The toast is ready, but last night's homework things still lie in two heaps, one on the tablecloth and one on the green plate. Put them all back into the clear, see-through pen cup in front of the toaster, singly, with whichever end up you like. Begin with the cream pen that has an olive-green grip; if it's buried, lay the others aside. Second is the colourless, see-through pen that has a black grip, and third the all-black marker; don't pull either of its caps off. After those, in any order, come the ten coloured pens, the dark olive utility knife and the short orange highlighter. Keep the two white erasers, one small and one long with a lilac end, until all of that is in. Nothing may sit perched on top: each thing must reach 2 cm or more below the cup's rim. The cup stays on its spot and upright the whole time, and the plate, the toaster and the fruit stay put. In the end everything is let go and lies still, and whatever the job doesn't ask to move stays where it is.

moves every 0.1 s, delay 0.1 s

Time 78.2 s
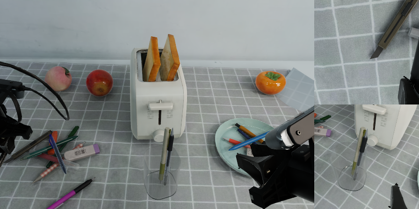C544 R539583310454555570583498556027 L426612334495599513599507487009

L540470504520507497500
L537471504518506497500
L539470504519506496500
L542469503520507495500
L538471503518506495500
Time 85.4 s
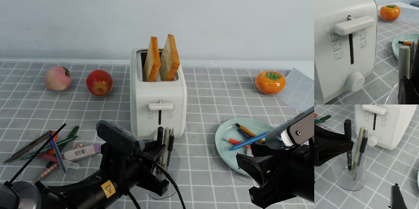C544 R539583310454555570583498556027 L506601329561523576579495439009

L498503499
hold
hold
hold
hold
L500501500500501500520
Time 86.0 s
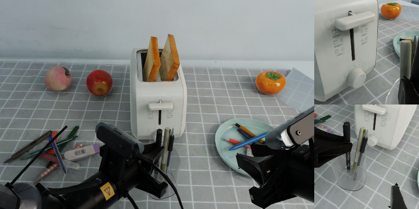C544 R539583310454555570583498556027 L505602329560524576579496439009

L500501500500501500520
L500500500500500500511
hold
hold
hold
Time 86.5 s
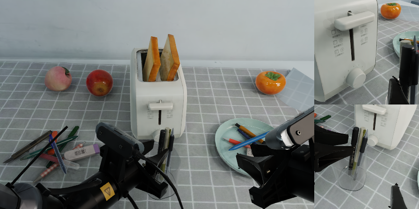C544 R539583310454555570583498556027 L505602329560524576579496439028

hold
hold
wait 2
L495490495498500501500
L490479490496500503500
L483471485492500508500
